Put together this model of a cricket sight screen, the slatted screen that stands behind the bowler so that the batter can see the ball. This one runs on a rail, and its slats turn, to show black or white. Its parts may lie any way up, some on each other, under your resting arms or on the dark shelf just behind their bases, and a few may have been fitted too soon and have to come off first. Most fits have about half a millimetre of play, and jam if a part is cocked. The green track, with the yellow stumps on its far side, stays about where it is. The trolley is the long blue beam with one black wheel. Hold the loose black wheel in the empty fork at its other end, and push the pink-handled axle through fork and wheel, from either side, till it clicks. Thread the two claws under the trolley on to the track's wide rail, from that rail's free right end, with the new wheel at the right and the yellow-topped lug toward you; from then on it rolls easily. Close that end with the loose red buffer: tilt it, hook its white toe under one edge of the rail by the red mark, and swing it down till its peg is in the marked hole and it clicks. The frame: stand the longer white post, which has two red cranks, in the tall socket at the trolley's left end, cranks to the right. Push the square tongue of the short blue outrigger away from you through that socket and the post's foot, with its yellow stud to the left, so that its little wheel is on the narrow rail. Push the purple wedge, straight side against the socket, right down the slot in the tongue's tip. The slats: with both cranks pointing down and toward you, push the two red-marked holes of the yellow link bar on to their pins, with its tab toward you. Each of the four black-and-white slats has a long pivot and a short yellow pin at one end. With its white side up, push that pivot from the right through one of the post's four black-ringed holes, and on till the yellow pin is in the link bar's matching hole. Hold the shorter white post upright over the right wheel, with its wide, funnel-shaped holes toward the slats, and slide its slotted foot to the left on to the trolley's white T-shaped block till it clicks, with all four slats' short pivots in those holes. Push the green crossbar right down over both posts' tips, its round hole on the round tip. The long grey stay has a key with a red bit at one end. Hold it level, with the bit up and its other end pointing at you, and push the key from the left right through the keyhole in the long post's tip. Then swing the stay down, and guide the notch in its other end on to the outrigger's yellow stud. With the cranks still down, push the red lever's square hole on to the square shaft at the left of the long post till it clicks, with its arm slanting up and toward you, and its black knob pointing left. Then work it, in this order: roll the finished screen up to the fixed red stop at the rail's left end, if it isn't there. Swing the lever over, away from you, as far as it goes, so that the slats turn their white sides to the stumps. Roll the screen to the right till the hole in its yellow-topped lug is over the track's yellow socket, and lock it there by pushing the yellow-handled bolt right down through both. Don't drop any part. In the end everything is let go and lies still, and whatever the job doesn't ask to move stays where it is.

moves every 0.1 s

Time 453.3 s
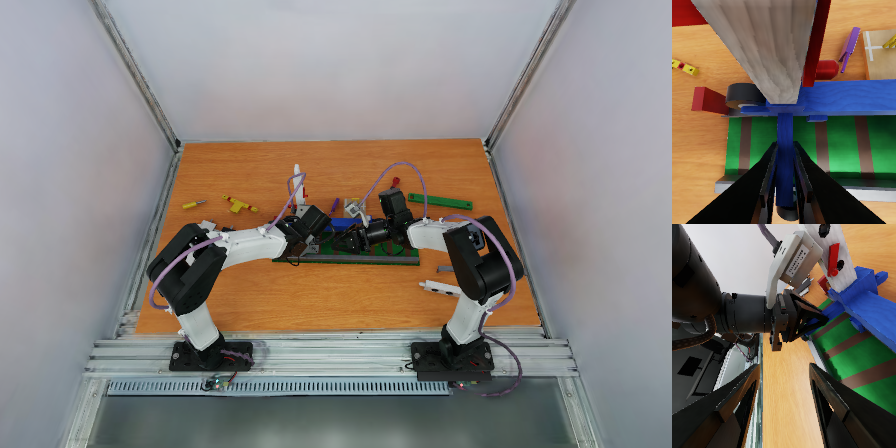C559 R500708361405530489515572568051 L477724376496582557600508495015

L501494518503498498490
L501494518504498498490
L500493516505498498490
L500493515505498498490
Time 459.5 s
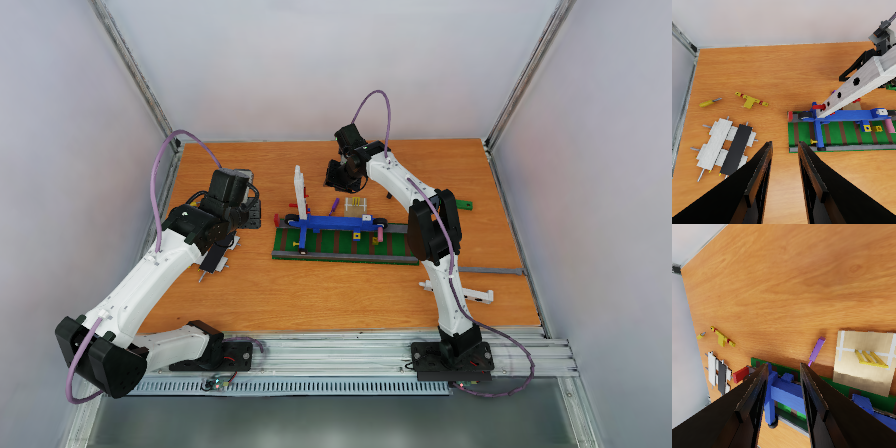C559 R498710411457586527589546494033 L448676369508572569600498491027

R511523504496516483500 L473480472500508500500
R510522504496517482500 L475481473502507500500
R511522501497517482500 L478484476503507500500
R512520500498516483500 L484488478503507501500
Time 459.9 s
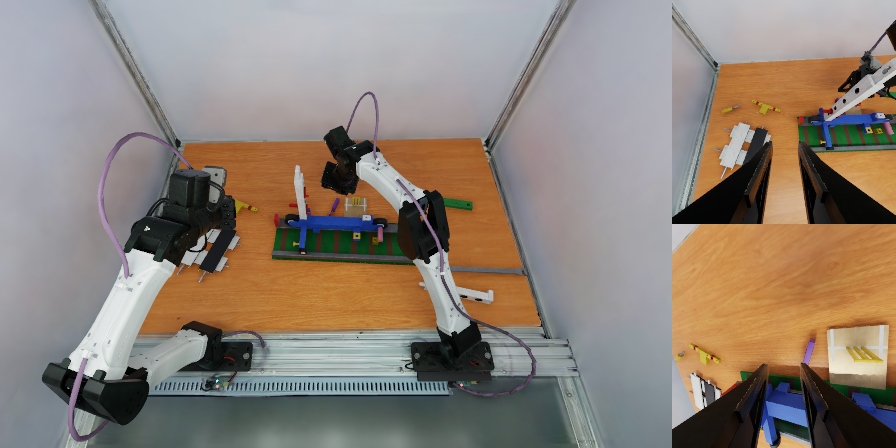C559 R498714412470591528592536482033 L438667366508566575600499491027

R512517499498512486500 L493496482501507500500
R512516498499512485500 L495506486499506501500
R510516499500512484500 L495513489497504500500
R509517497501512484500 L493517491497502500500
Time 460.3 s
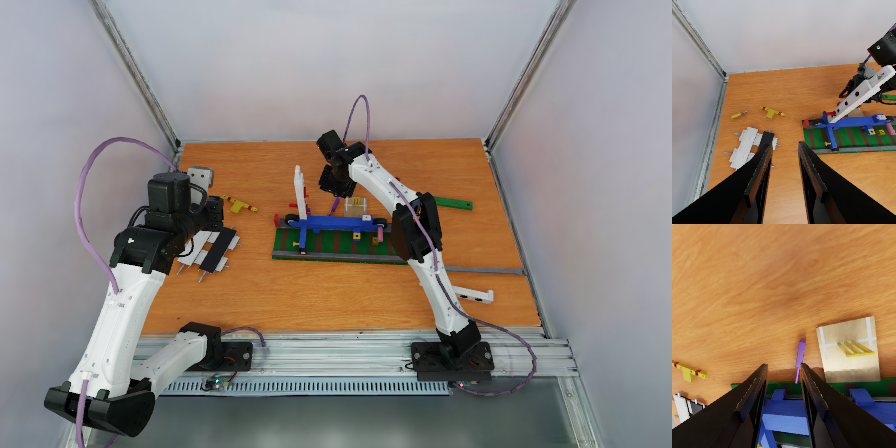C559 R499718412484594530592525471033 L432662363507561579599501490027

R507517494501511484500 L498519492496503500500
R508516493500510485500 L503521492495504499500
R509513496501509486500 L507519494495504499500
R509511498502508487500 L507519494495504498500
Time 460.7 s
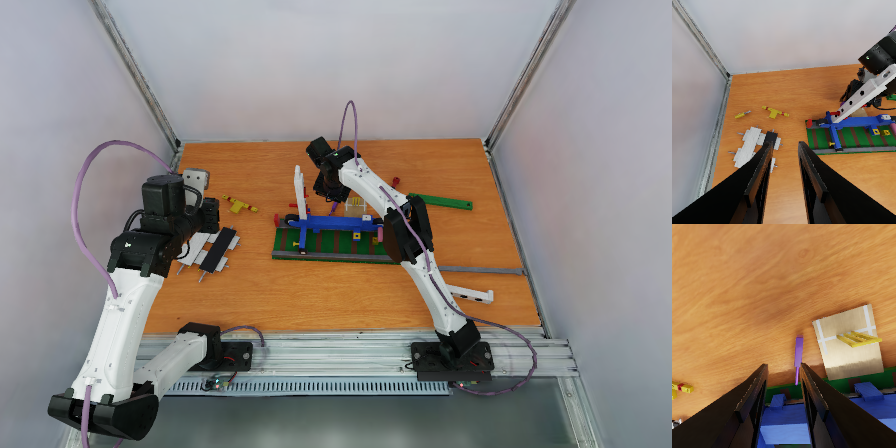C559 R498722410494595530592517464033 L431662363506560580599503490027

R509511496502506488500 L507519494494504498500
R507510495502505489500 L507519494494503498500
R506508496502504490500 L506516494495503499500
R506508498501503491500 L504511495496502499500
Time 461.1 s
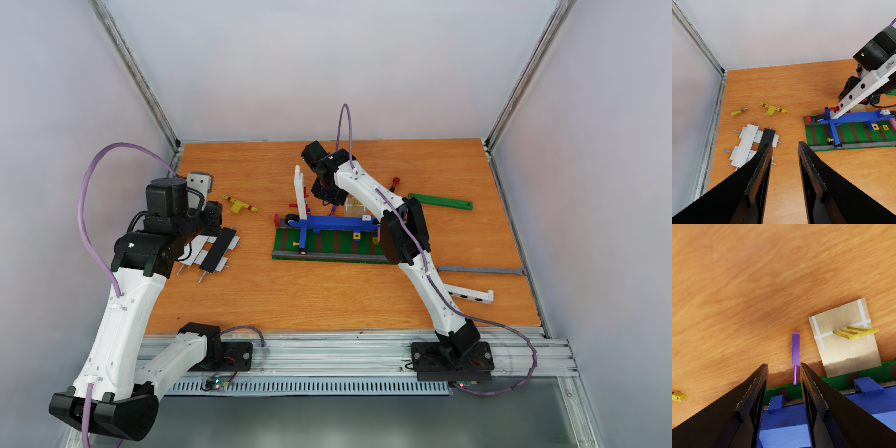C559 R498723408499595531591513462033 L432666362508562578599501488027

R507508499501503492500 L502506496
R508507501501502493500 L501502497
R509505500501502493500 L501502497
R508505500501502493500 L500502498
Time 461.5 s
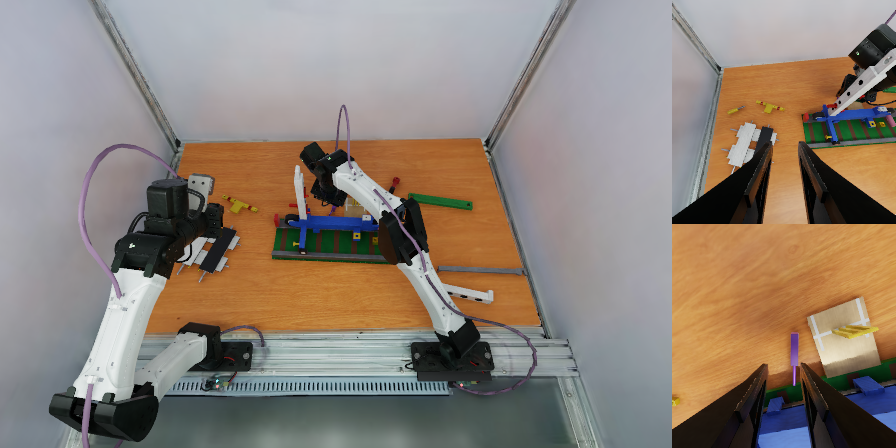C559 R498723408502595531591511461033 L432667361510563577599500487027

R507505500501501494500
R504504500500501496500
R502502500
hold
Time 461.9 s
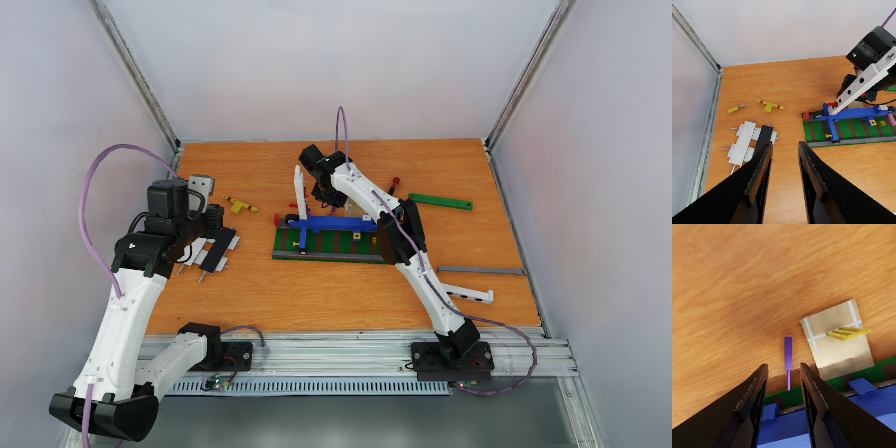C559 R500725408507595531591507460033 L432667361510564576599500487027

hold
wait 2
R499498501
hold
hold
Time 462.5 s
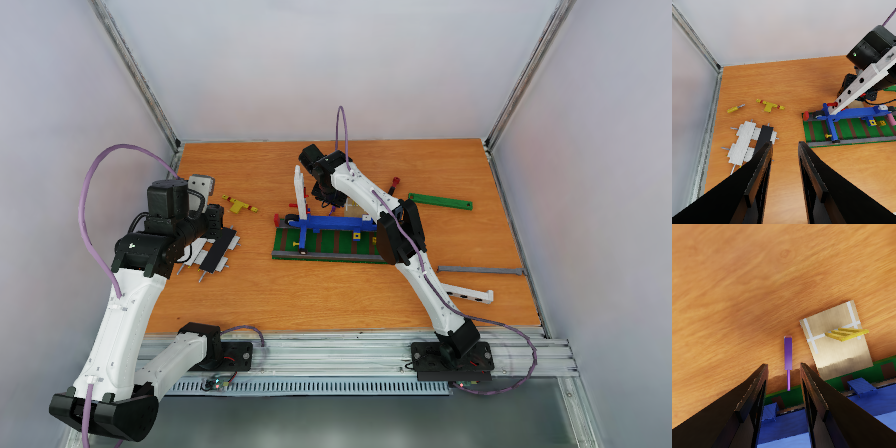C559 R500724408507595531591507459033 L432667361510564576599500487027

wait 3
R500507502501499501500
R500512504
R501517503
R502513503
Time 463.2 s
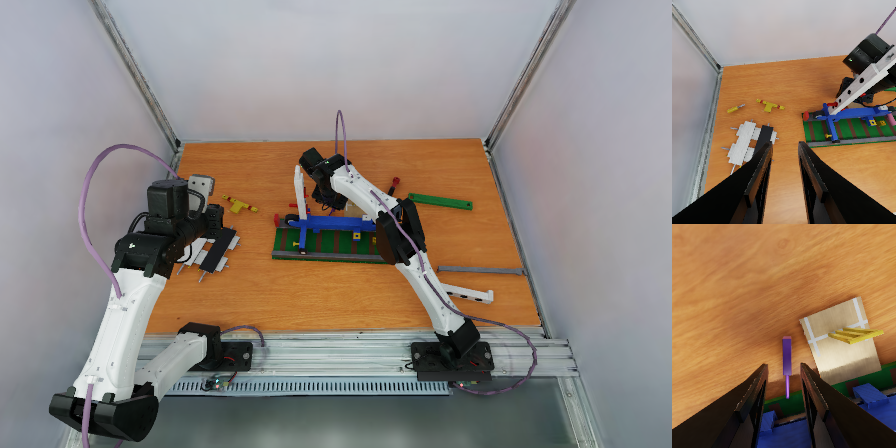C559 R500729408508595530591506459033 L432667361510564576599500487027

R502509503
R501504504502499502500
R499498506503499503500
R499494506504499503500
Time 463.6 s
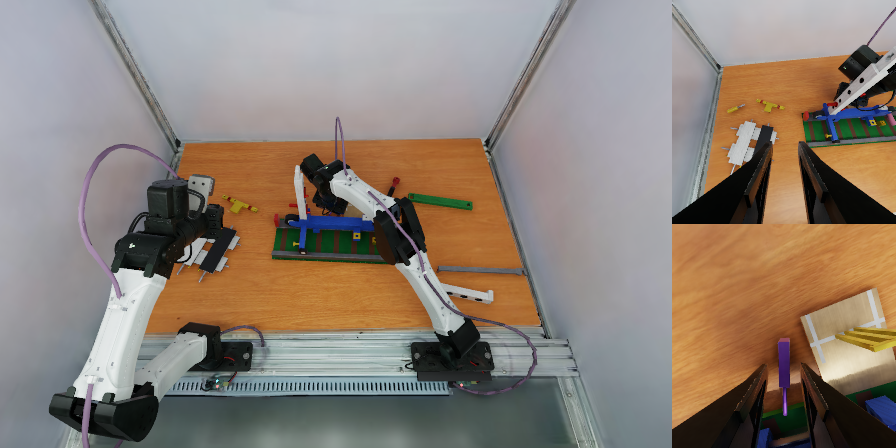C559 R500734408508595530591505459033 L432667361510564576599500487027

R501498504502499502500
R502499501
R502498502
R502498501
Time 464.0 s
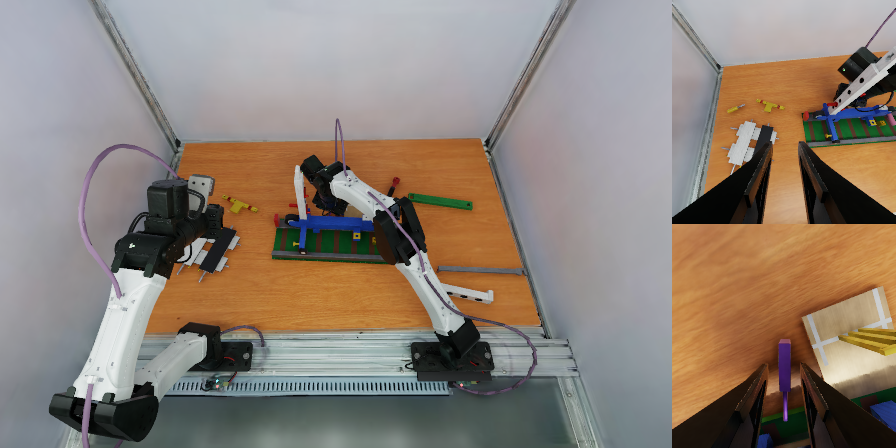C559 R500735408508595530591506459033 L432667361510564576599500487027

R502498502
R502498502
R502498502
R502498501
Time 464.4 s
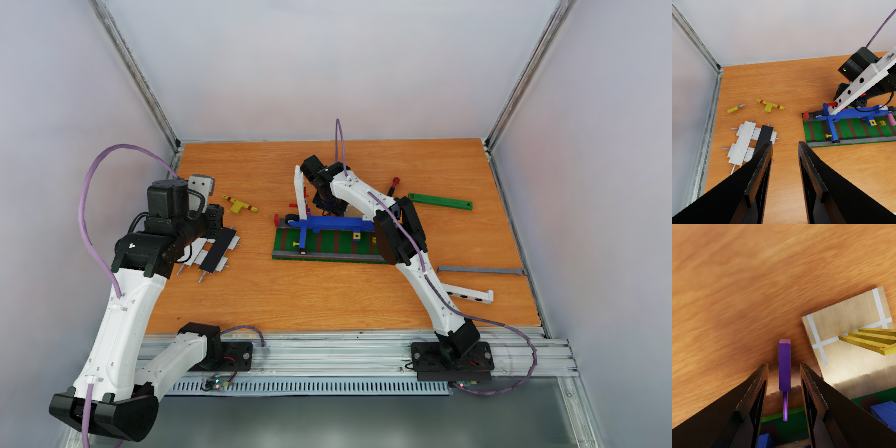C559 R500735408507595531591506459033 L432667361510564576599500487027

R501498501
R501498501
R501498501
R501498501
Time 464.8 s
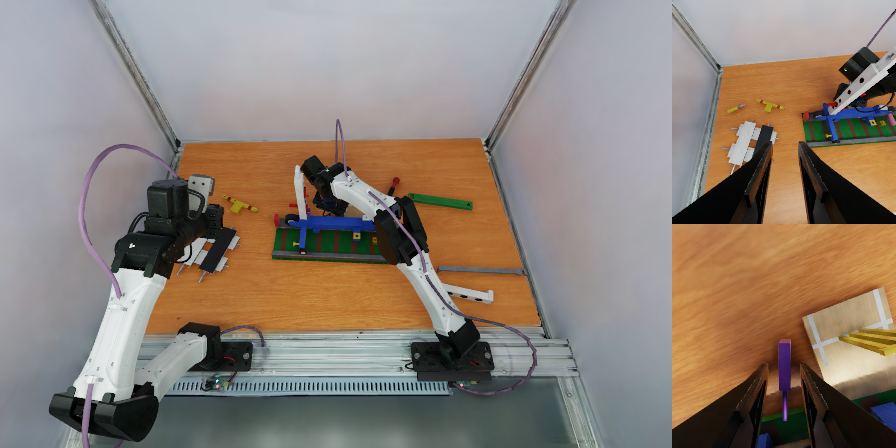C559 R500735408507595532592507460033 L432667361510564576599500487027

R501498501
R501498501
R501498501
hold
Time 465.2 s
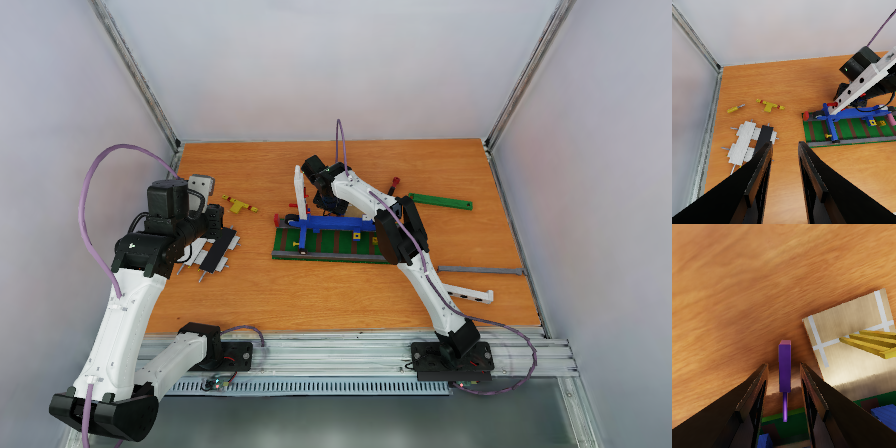C559 R500735408506595531592507461033 L432667361510564576599500487027

hold
hold
hold
R500498499500500499468
R499499499500500499468
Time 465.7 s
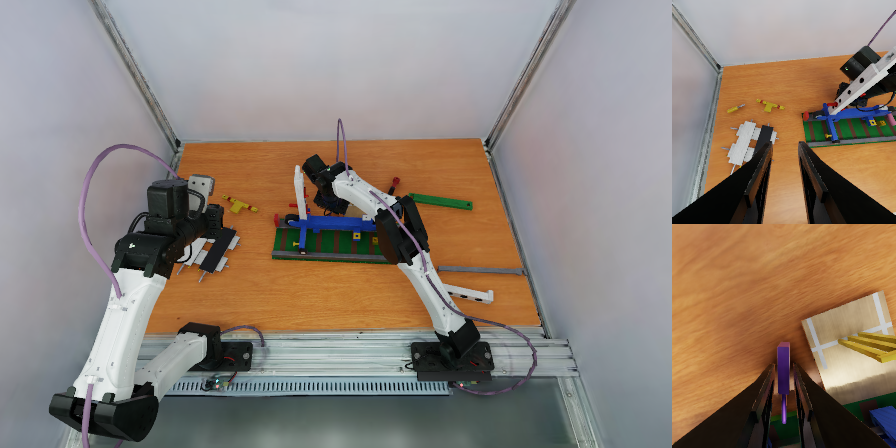C559 R501735408506595531592507460019 L432667361510564576599500487027

R499498499500500499482
R499498499500500499492
R500498500500500500492
R500498501501500500492
R500498502
R499498501
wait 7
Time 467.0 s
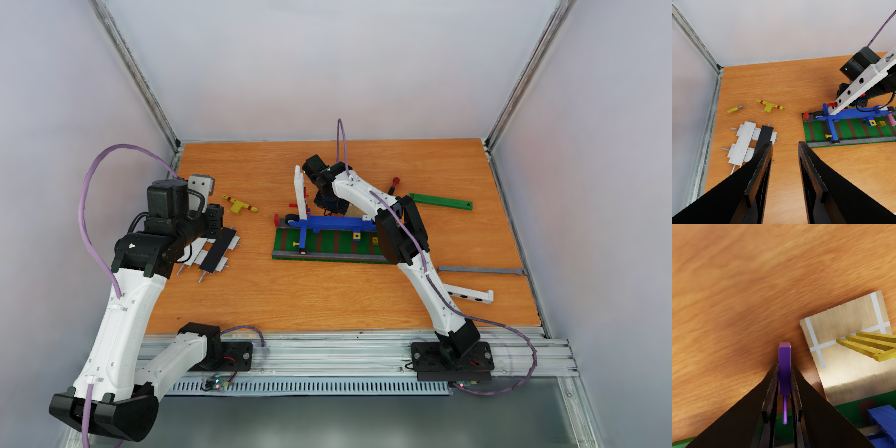C559 R501735408507595531592507460010 L432667361510564576599500487027

R503490498499500499492 L500500500500500500521
R505482495497500497492 L500500500500500500521
R502471499498499499492 L500500500500500500514
R499464504501499500492
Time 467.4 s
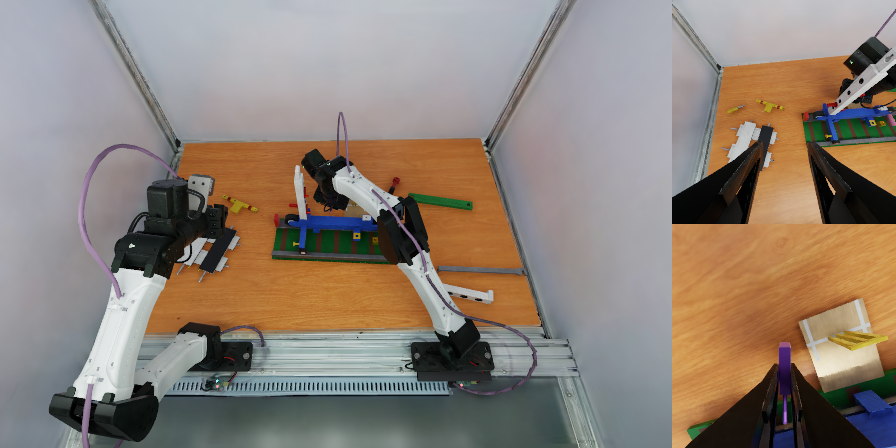C559 R500727409506594532591508460010 L432667361510564576599500487047

R503472509502499501492 L499504485496504499500
R508481511503499500492 L497508471491509499500
R520486508504499499492 L501499462489512496500
R530482505507500498492 L506490458488515493500
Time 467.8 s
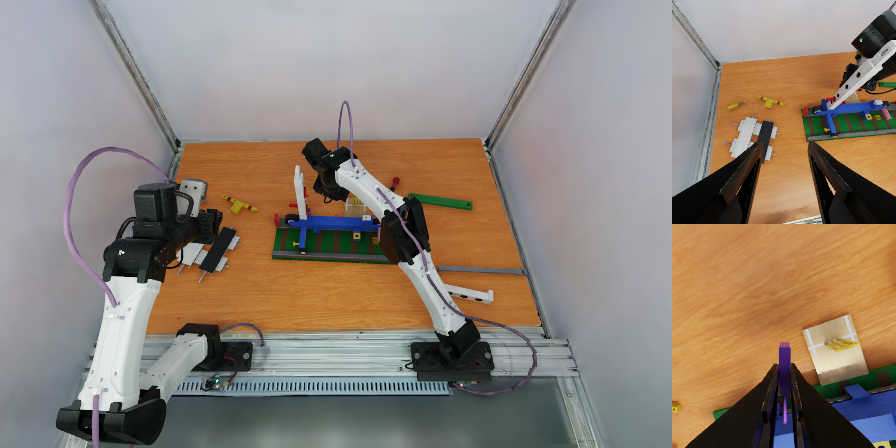C559 R502721411505593535592509462010 L430664356513565575599498484047

R527469496511500499492 L521486467488519491500
R515453493517499502492 L530488475486521490500
R502450494520498503492 L533497483485521491500
R493455489520497504492 L533501489483519491500
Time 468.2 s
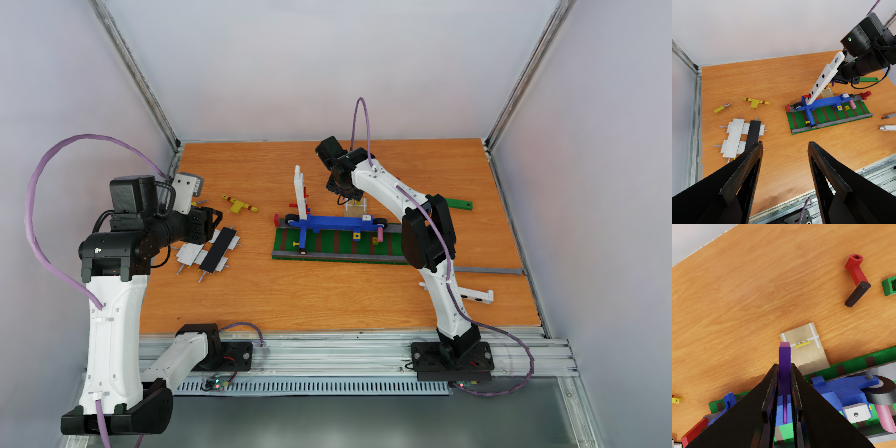C559 R511711407507590543592512462010 L434656351527566570596491472047

R488462484518497503492 L534501491485519491500
R488467478517497503492 L536496491486519491500
R490476485514498503492 L528498491489514493500
R491474484514499504492 L528498492489514493500
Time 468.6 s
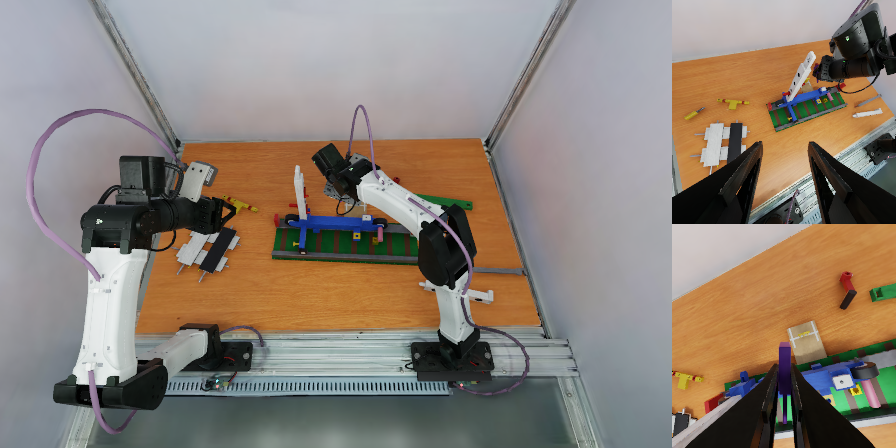C559 R508698399502582558593520469010 L443653353542570557589481458047

R491472483515500505492 L530499494488514493500
R492472475516499505492 L534496496487516492500
R491477480513500505492 L528497495489513493500
R492475479514500507492 L529499495488513493500
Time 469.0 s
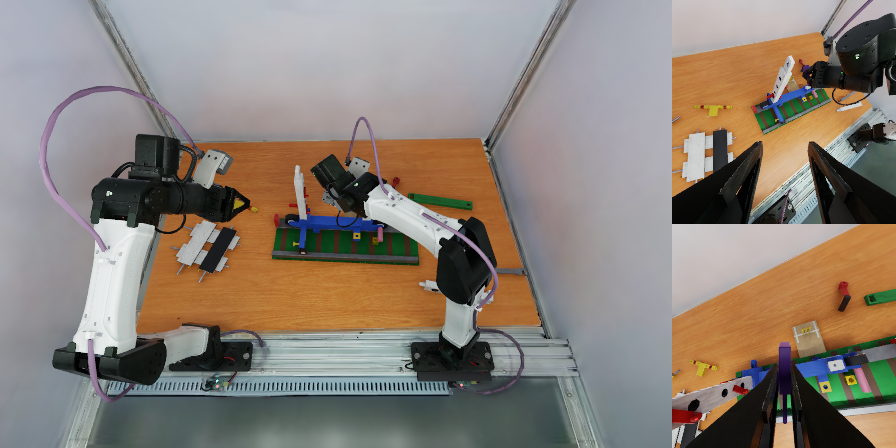C559 R507690391498574567593526475010 L451651356552571547582473450047

R493476478515501509492 L531501494487514493500
R495480469515500508492 L537497496487516492500
R493482476512500508492 L529500495488513493500
R495481476513500509492 L531503495487513493500
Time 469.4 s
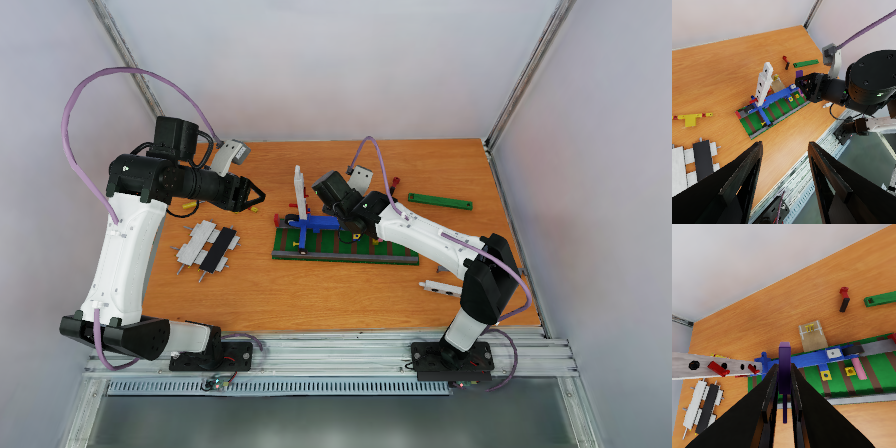C559 R506683382492565575592533481010 L460649359560571536574466443047

R499486474512500510492 L533503495486513493500
R502493464512499509492 L541501497486516492500
R498492472509499508492 L532503496487513494500
R500493477509499508492 L534507496486513494500
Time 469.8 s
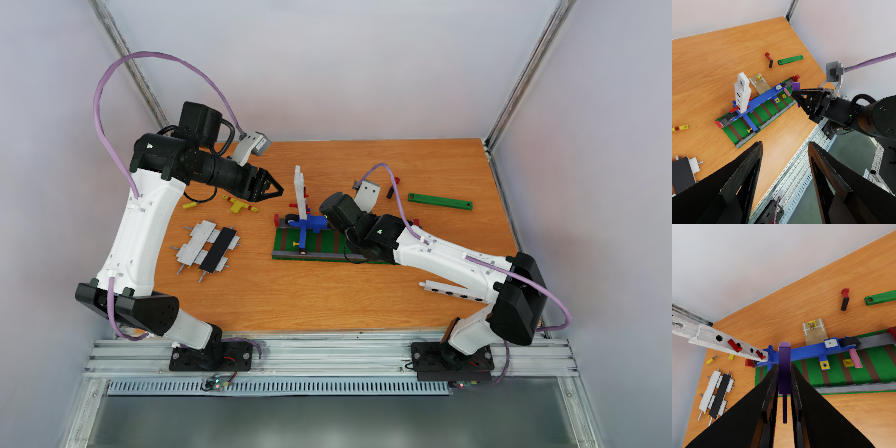C559 R508681372486558580591539487010 L469648362567570525566459437047

R504499480507500507492 L537507494485513494500
R509509474506499506492 L545506496485516492500
R508508476504499505492 L548512498484516492500
R506506484504500505492 L546516498483515493500
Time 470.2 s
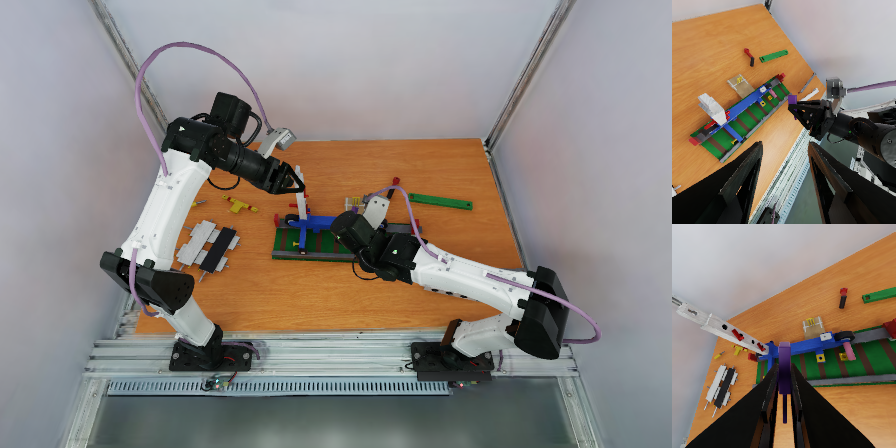C559 R511680364482553583590544491010 L480650366572568511556452433047

R504506489503500504492 L545516497484515493500
R502510494501500503492 L534510494487511494500
R499509496 L532513493487511494500
R496507499 L532516493487511494500
